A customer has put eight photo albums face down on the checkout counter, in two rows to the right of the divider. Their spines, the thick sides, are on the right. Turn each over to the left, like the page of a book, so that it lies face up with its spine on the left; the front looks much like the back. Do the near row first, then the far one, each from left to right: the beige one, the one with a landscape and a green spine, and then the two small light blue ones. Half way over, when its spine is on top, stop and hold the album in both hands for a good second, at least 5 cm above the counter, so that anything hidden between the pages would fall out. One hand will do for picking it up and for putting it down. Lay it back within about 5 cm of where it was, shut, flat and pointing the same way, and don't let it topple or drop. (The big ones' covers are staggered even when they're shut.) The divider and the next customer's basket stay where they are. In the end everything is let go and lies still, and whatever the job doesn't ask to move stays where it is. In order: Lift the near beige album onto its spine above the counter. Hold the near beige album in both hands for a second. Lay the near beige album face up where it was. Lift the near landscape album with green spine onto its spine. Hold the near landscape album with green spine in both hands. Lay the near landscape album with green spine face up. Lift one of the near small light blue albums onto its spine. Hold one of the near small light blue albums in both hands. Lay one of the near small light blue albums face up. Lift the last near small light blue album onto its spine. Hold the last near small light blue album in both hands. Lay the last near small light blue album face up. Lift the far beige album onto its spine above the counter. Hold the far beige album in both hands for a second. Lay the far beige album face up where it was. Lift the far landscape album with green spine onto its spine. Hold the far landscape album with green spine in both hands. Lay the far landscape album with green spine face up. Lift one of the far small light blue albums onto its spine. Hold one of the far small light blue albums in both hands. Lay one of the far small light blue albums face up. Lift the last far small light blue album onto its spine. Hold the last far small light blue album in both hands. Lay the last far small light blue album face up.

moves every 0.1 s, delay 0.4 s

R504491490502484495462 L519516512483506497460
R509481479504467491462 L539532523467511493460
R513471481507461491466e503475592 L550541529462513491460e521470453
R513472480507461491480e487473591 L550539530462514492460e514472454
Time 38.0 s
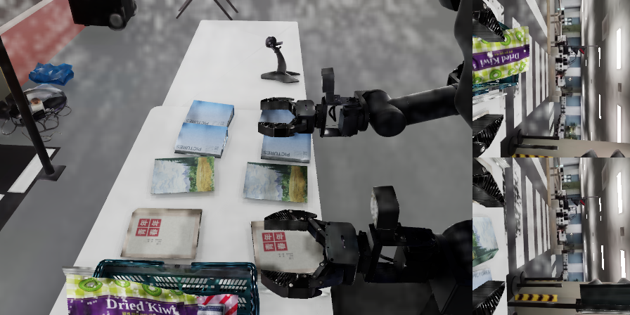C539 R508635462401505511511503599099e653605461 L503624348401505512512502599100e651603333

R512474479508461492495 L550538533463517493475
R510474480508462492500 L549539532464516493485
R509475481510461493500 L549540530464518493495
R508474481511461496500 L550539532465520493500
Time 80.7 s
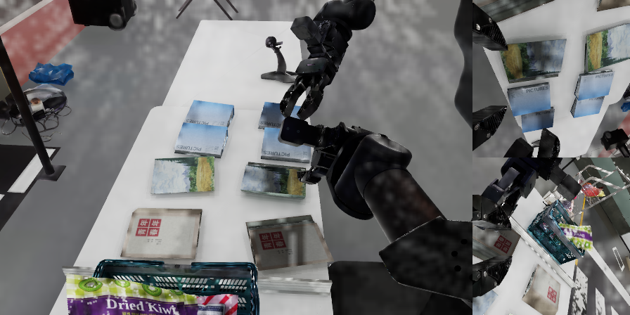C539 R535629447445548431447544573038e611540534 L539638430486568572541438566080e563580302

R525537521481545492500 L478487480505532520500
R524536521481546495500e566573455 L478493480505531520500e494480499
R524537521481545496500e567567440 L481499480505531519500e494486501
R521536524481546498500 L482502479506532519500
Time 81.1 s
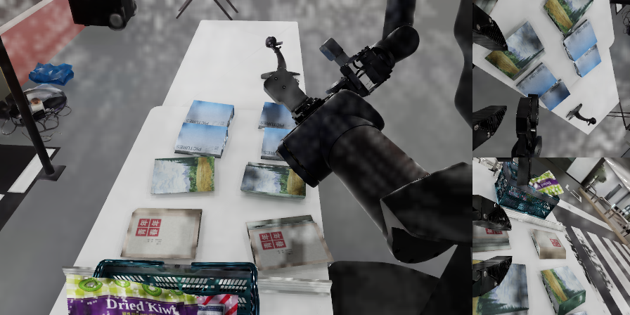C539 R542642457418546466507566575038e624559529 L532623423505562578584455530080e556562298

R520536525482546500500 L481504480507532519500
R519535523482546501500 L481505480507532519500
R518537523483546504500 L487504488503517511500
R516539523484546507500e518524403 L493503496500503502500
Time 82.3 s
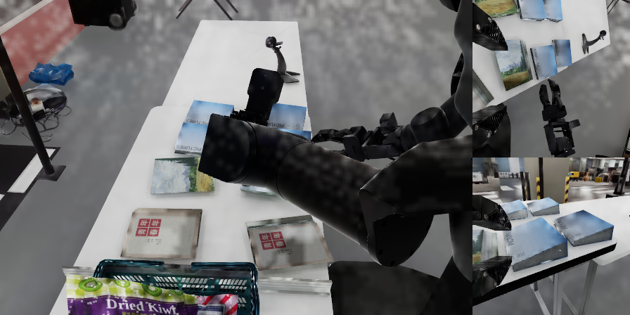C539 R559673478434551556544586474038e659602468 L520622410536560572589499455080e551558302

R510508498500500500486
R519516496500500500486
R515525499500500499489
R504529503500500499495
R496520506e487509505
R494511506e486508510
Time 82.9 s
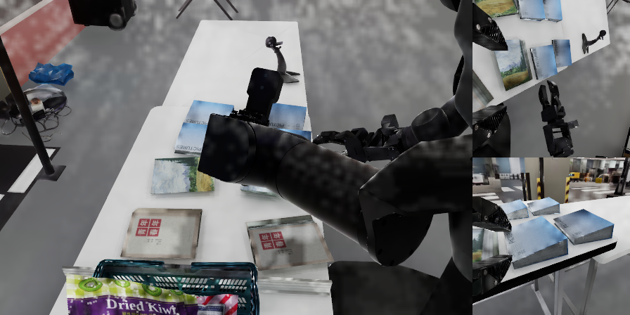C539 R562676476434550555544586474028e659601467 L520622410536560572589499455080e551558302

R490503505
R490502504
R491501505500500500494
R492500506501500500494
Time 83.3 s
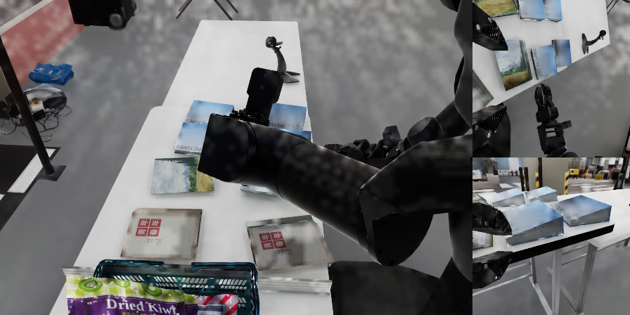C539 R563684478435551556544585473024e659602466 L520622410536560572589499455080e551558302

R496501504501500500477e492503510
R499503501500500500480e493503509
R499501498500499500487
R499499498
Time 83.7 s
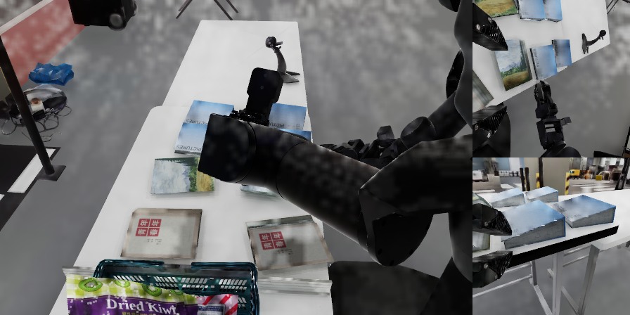C539 R560685480434551555544586474020e655604469 L520622410536560572589499455080e551558302

R499495498
R499492497
R499486495
R499483494
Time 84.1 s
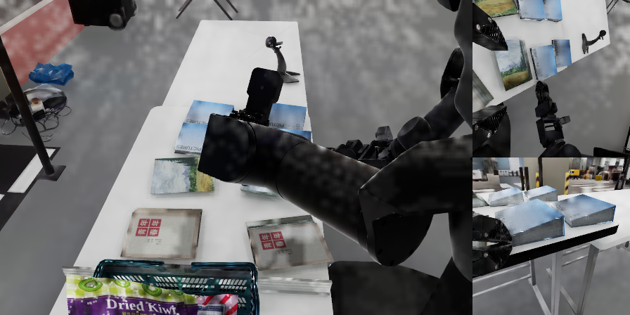C539 R560686480435551556545586474000e654604471 L520622410536560572589499455080e551558302

R499481493
R499480493
R497485496499500501514
R494490500499500501514
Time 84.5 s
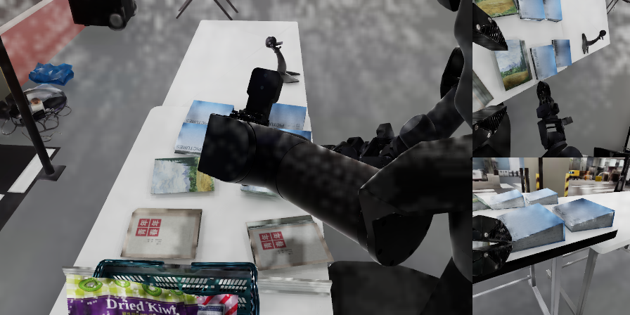C539 R560682479435551556545586474000e654604472 L520622410536560572589499455080e551558302

R496495502500500500512
R497497500500500500505
R499499498
R498498499
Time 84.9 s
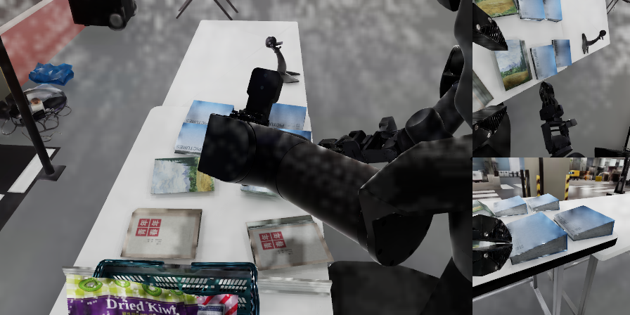C539 R559676478435551556545585474008e654604473 L520622410536560572589499455080e551558302

R499498499
R499498499
hold
hold
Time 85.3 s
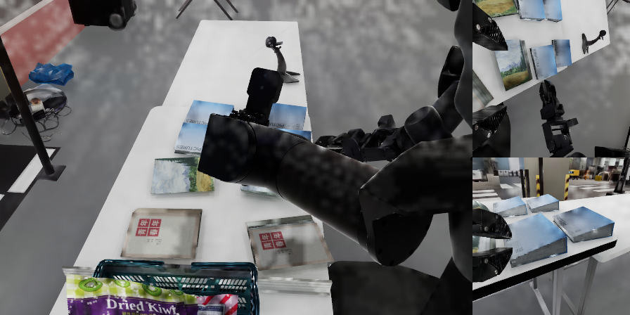C539 R559676478435551556545585474013e654604474 L520622410536560572589499455080e551558302

hold
R504498499500500501525
R508497498500500500525
R510498497500500499519
R508498497500500500507e511495492
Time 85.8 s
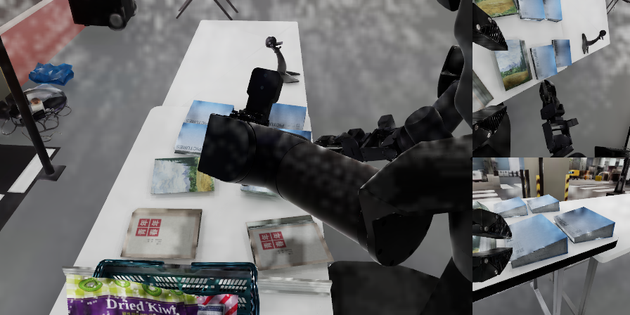C539 R559675478435551556545585474013e654604474 L520622410536560572589499455080e551558302

R508498497e512494491
R511500499
R509499499
R506498499
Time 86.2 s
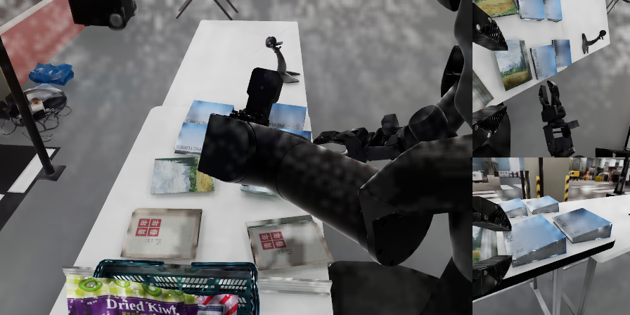C539 R561673477434550556544586474037e656602473 L520622410536560572589499455080e551558302

R503500499
hold
hold
hold
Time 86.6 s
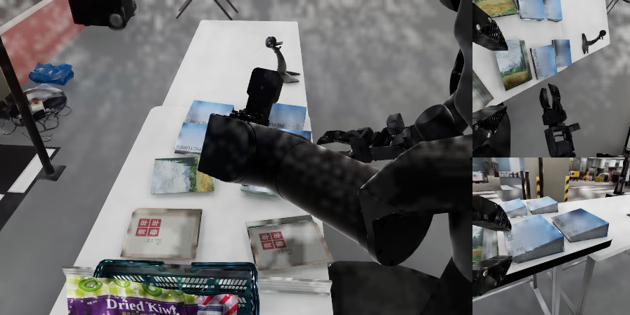C539 R564673477434551556544586474037e659601472 L520622410536560572589499455080e551558302

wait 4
R500510501500500500486
R499520502500500500486
R499525504501500499489
R498525504
R496518504
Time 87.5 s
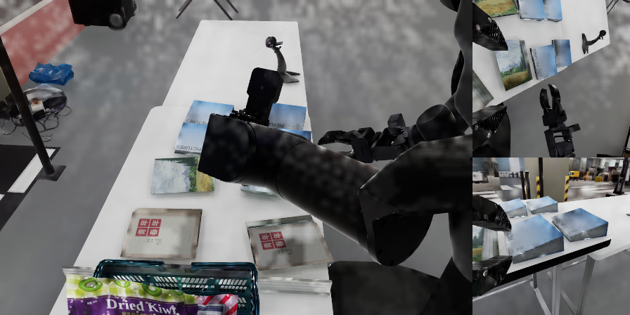C539 R564674476434551556544586474036e659601471 L520622410536560572589499455080e551558302

R495511505
R492505507
R490502507
R490500508500500501494e490504512
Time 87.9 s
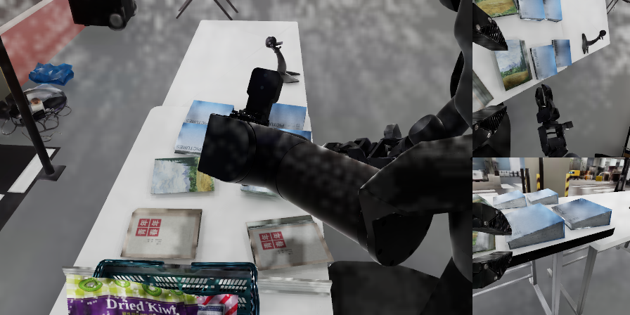C539 R564684477435551556545585474024e657602468 L520622410536560572589499455080e551558302

R490500507500500501494e490504513
R493500503500499501477
R498502498500500500480
R501502499500500500487
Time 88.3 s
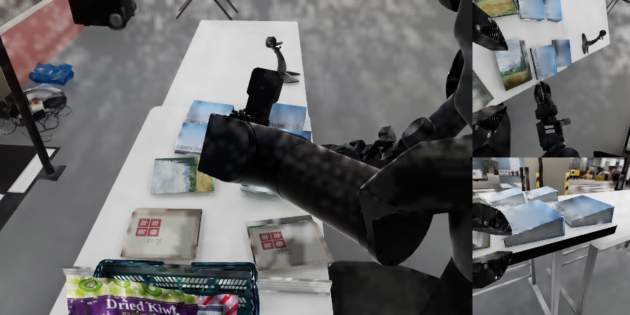C539 R561686480435551556545585474023e655604469 L520622410536560572589499455080e551558302

hold
R500496498
R500492497
R500487495e499499507
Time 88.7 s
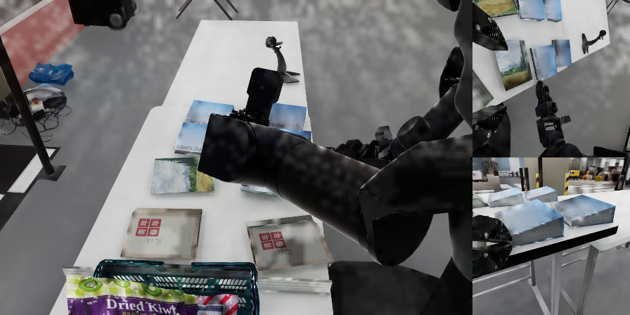C539 R560686480434551556544586474000e653604471 L520622410536560572589499455080e551558302

R500484495e500499508
R497480494
R498479493
R496484496500499500514
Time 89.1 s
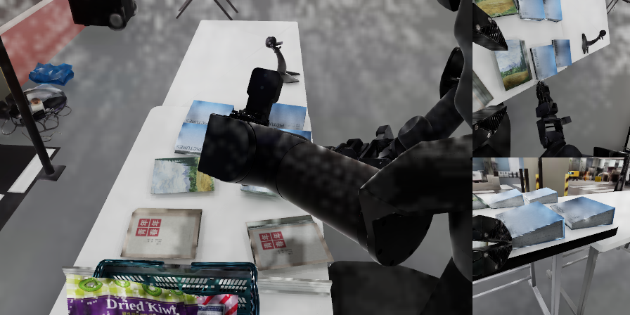C539 R561684480435551556545586474000e654604472 L520622410536560572589499455080e551558302

R493490500499499500514
R494495502500500501512e502499497
R497497500500500501505e504499494
R502502500
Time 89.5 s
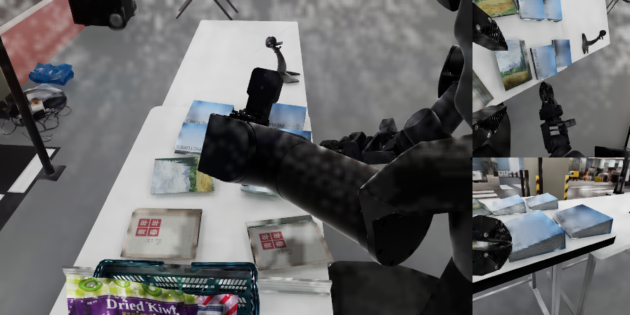C539 R560677478435551556545586474001e654604474 L520622410536560572589499455080e551558302

hold
hold
hold
hold
